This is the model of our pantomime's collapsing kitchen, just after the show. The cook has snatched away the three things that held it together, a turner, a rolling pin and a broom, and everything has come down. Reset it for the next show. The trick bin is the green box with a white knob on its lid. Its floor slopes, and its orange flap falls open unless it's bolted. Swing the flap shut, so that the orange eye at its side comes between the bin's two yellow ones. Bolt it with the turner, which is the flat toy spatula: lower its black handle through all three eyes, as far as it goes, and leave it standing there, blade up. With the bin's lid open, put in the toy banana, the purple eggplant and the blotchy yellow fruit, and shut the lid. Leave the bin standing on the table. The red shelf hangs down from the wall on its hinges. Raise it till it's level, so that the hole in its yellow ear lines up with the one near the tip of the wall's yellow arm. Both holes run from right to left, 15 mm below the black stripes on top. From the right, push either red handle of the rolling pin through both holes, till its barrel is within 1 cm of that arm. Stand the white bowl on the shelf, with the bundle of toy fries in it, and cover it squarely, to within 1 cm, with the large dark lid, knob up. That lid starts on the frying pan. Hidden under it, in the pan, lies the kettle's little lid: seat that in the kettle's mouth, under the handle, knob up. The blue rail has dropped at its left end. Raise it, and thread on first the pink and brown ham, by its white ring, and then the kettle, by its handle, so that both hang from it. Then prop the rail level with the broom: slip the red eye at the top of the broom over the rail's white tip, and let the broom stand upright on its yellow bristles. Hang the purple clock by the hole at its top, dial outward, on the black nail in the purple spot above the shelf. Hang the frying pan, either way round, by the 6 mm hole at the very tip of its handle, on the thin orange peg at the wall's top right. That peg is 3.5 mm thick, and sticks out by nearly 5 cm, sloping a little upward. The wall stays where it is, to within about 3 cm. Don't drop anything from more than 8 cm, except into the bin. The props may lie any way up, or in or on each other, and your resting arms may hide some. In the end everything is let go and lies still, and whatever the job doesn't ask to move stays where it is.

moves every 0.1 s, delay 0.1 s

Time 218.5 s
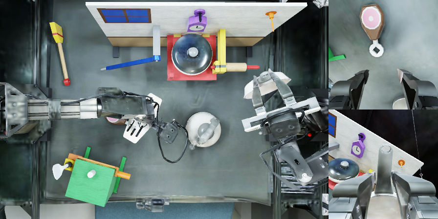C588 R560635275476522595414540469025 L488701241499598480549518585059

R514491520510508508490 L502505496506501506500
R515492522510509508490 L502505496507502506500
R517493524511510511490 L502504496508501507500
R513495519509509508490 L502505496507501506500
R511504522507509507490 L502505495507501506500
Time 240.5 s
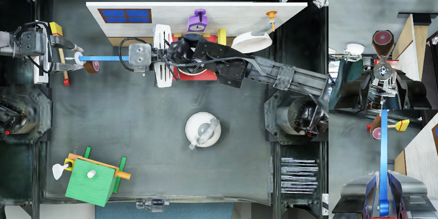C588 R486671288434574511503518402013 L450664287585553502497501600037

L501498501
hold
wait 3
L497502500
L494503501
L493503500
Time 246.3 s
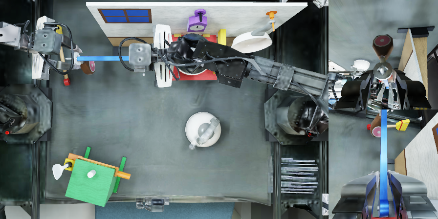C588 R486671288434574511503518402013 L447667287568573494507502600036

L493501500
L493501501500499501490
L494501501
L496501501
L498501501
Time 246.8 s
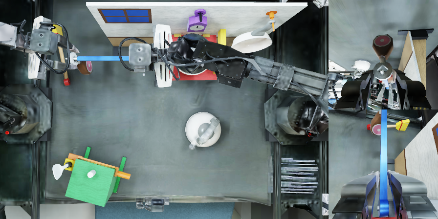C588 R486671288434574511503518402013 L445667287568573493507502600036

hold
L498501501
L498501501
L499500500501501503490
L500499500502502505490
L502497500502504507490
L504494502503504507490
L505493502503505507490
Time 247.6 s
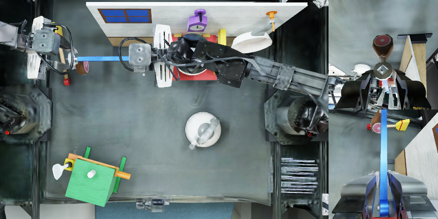C588 R486671288434574511503518402013 L444668287562578493508503600036

L506492501504505507490
L507492501503504504490
L507492501502503500490
L510492501
L513492501
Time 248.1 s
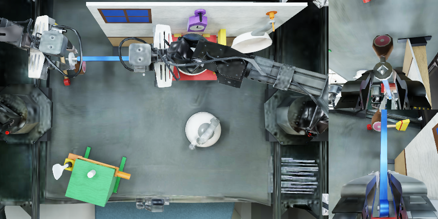C588 R486671288434574511503518402013 L444668287555583492512502599036

L516492501
L517493501
L515493501
L514493502
L514493501
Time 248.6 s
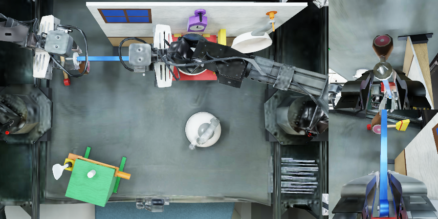C588 R486671288434574511503518402013 L447668287555583492512502599036

L514493501
L514493501502501498490
L514491501502501497490
L514490501502501496490
L514490501502501496490
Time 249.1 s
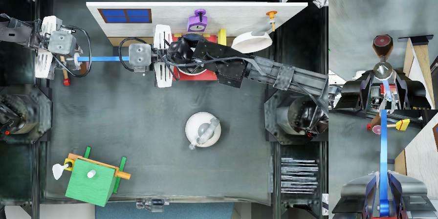C588 R486672288434574511503518402013 L447669287553584491512503599036

L514490501502501496490
L514490501502501496490
L514490501502501496490
L514490501502501496490
L514490501502501496490
L514489501502501496490
L514489501502501496490
L514489501502502496490
L514489501502502495490
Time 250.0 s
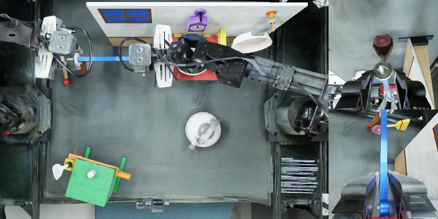C588 R486672288434574511503518402013 L447669287553584492511503599036

L510489501502501494490
L506488502503501492490
L503488501502500492490
L501489501501500492490
L499491501501500494490
L496493500501500495490
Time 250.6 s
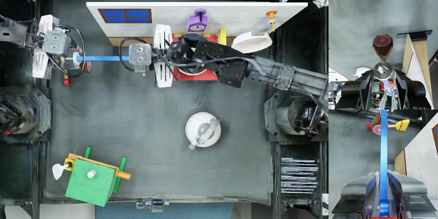C588 R486671288434574511503518402013 L447667287559581493513500599036

L495494499501500495490
L496495499501500495490
L499495498500500497490
L502496498
L503496498
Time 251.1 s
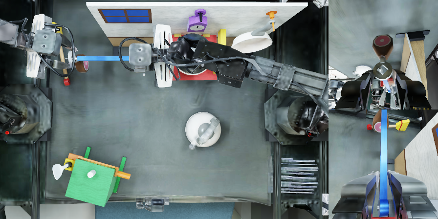C588 R486671288434574511503518402013 L444666287562579494512499599036

L503496498
L503496498
L503496499
L503497499
L501498500
L501498500
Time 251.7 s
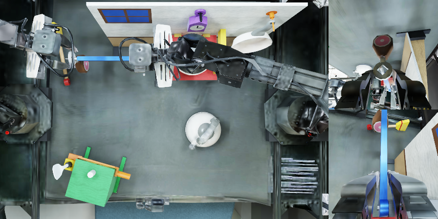C588 R486671288434574511503518402013 L445666287562578493512499599036

L501498500
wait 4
L502498501
L504498501
L506498501
L507500501
L508501501
L508502501
L509501501
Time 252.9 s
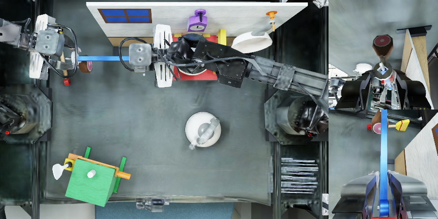C588 R486671288434574511503518402013 L448665287563578493512498599036

L509501502
L509501501
L509502501
L507501501
L506502501
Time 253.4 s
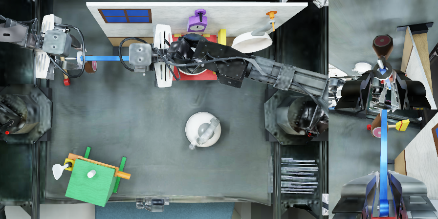C588 R486671288434574511503518402013 L452665286563578493513499599036

L507502502
L506502502
L503501502
L501501502
L500501502
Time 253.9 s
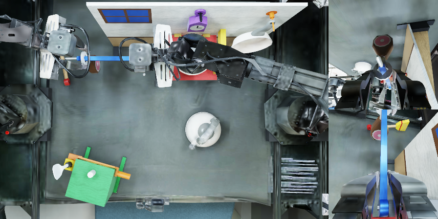C588 R486671288434574511503518402013 L454665287563578493512499599036

hold
L500502501
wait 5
L511500500501501498490
L521501500502501497490
L529501499502501497490
L530501500502501497490
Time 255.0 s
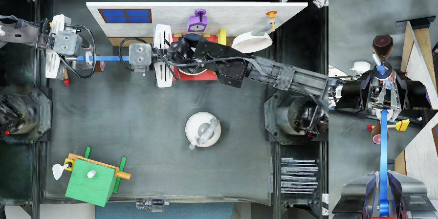C588 R486671288434574511503518402013 L459666287564577494513497599036

L530499501502500495490
L529499501502500493490
L529499501502500492490
L528499501502500491490
L518499501501500494490
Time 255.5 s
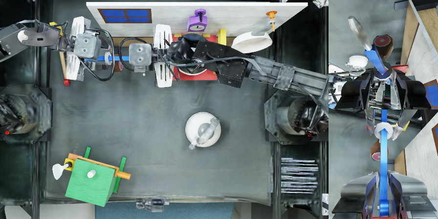C588 R486671288434574511503518402013 L472666287571570495514493599036

L516499501501500494490
L516499501501500494490
L517499501501500493490
L510500501501500496490
L508500501501500497490
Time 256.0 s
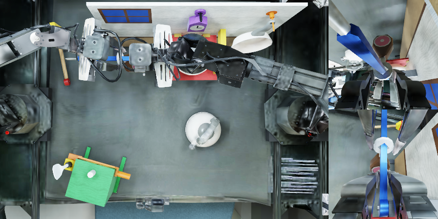C588 R486671288434574511503518402013 L479666287576564496513491599036

L507500501501500497490
L508500501501500497490
L508500501501500497490
L508500501501500497490
L508500501501500497490
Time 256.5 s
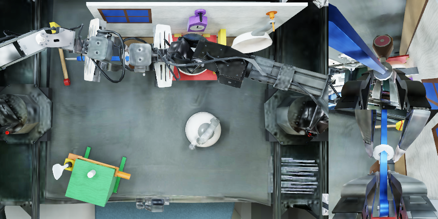C588 R486671288434574511503518402013 L483666287579561496513489599036

L505501501
L503500501
hold
hold
hold
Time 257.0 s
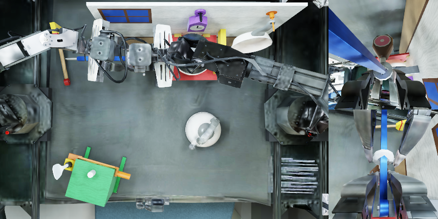C588 R486671288434574511503518402013 L484665287580559496513489599036

hold
hold
L499500501500500499518
L499500501500500500518
L499501500499499500514
hold
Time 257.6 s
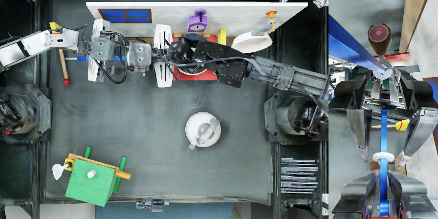C588 R486671288434574511503518402013 L484665287581559496514488598053

hold
hold
hold
L483489500
L467478502
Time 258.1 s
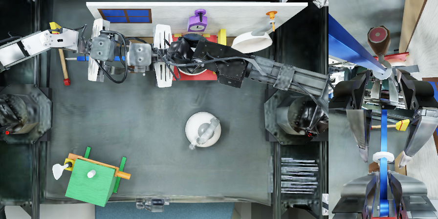C588 R486671288434574511503518402013 L483665287580559496513489599053

L466470491499497504500
L472471479498493508500
L492480465498493510500
L507486460499493510500
L515489464500494508500
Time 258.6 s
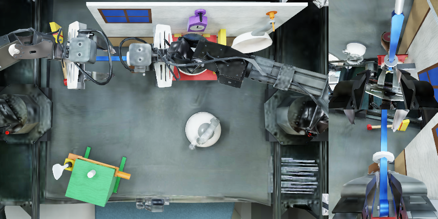C588 R486671288434574511503518402013 L474657278572569501500499600053

L521491467501494506492
L526492470500493506492
L530495469500493506495
L523496478501496504500
L524499480502495503500
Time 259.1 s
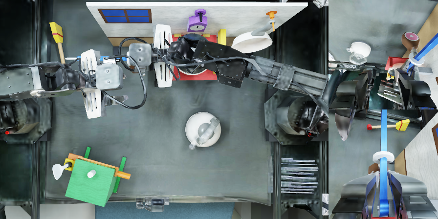C588 R486671288434574511503518402013 L483656264564577506487503599046

L529501481502492503500
L534502474502492503500
L526500479502496502500
L527501481503495501500
L531502482503491500500
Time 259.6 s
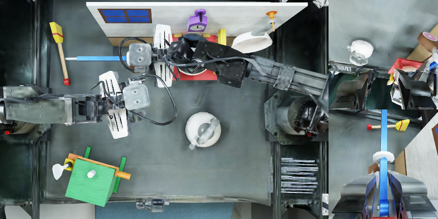C588 R486671288434574511503518402013 L492659257558581513474504596046

L535505476503490500500
L526501480503495500500
L527501481504494499500
L531503481504491498500
L535505476504490498500
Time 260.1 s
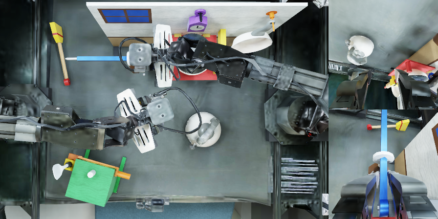C588 R486671288434574511503518402013 L503664250553582523458502591046

L526501480504494498500
L526501481504494497500
L529502481505491496500
L533505476505489496500
L525500479505493497500
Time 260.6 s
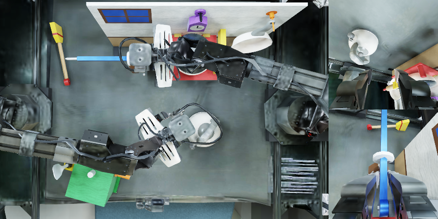C588 R486671288434574511503518402013 L516670241547580536441499581046

L525500480505493496500
L527501481505490494500
L528502480505490494500
L521499481505494495500
L518497484505495495500
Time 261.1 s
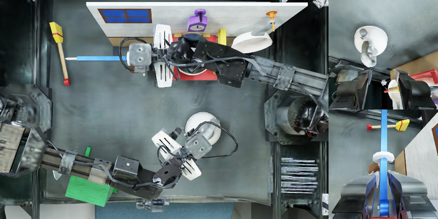C588 R486671288434574511503518402013 L526676233544577546430497572046

L516495487504495494500
L515495488503495494500
L512493489503496494500
L511491491503497495500
L510490493503498495500
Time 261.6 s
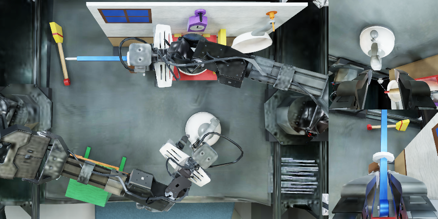C588 R486671288434574511503518402013 L531680229542574552424497565046

L509490493503498495500
L509489492503498495500
L508488492503498495500
L507488493502499496500
L505487495501500496500
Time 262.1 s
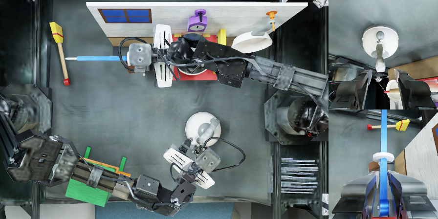C588 R486671288434574511503518402013 L533682227541572556421498561046

L504485497501501496500
L503485497501501496500
L503485497501501497500
L503485497502501497500
L502486497501501497500
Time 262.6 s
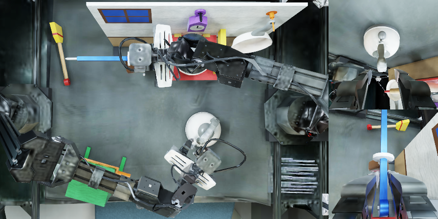C588 R486671288434574511503518402013 L534681227542572556421498561046

L501491497
L501493499
L500493500
L501493501
L500495501
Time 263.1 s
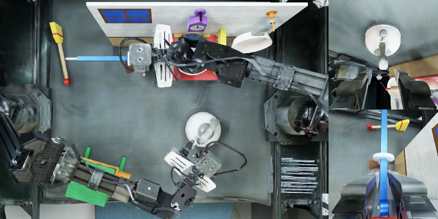C588 R486671288434574511503518402013 L534680226543571556421499562046

L500495501
L500496501
hold
hold
hold
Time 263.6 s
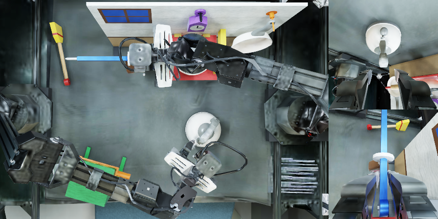C588 R486671288434574511503518402013 L534678226544570556421500562046

hold
hold
hold
hold
hold
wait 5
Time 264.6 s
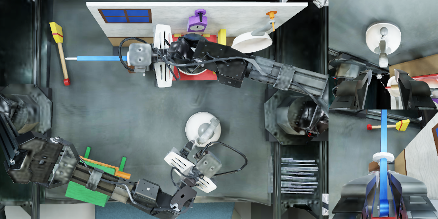C588 R486671288434574511503518402013 L534678226544570556421499562046

hold
hold
hold
hold
hold
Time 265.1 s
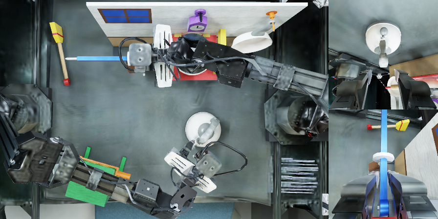C588 R486671288434574511503518402013 L534678226544570556421499562046

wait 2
L503509504
L506516507
L507520509
L504520510
L503524511502498503500
L502527509502498503500
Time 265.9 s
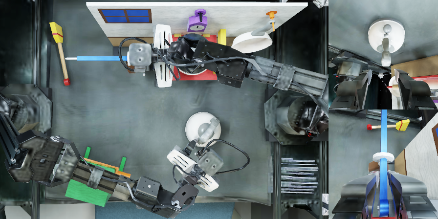C588 R486671288434574511503518402013 L536679227546570555422502562046

L502527508501498503500
L503525509501498502500
L503524508501499502500
L502524509501499503500
L502524509501499503500
